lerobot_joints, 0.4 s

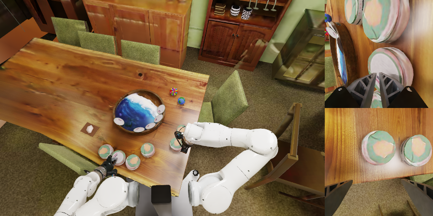R joints 38 -40 -48 -129 95 56 -5, 344 -145 129, 19 5 -98, 91 -39 15, 81. L joints 2 41 45 -127 44 -14 -2, 272 327 63, 69 -33 -65, -58 28 -76, 5. Camera -117 -8 1259, 56 1 -83, -1 -100 -2
{"right_j1.pos": 38.5, "right_j2.pos": -39.6, "right_j3.pos": -48.3, "right_j4.pos": -128.9, "right_j5.pos": 94.8, "right_j6.pos": 56.0, "right_j7.pos": -5.2, "right_grip.pos": 100, "left_j1.pos": 2.0, "left_j2.pos": 40.7, "left_j3.pos": 45.0, "left_j4.pos": -127.0, "left_j5.pos": 44.1, "left_j6.pos": -14.0, "left_j7.pos": -1.5, "left_grip.pos": 6}

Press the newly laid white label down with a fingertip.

{"right_j1.pos": 38.5, "right_j2.pos": -39.6, "right_j3.pos": -48.3, "right_j4.pos": -128.9, "right_j5.pos": 94.8, "right_j6.pos": 56.0, "right_j7.pos": -5.2, "right_grip.pos": 100, "left_j1.pos": -0.3, "left_j2.pos": 32.1, "left_j3.pos": 44.8, "left_j4.pos": -122.2, "left_j5.pos": 41.4, "left_j6.pos": -15.3, "left_j7.pos": -5.5, "left_grip.pos": 0}
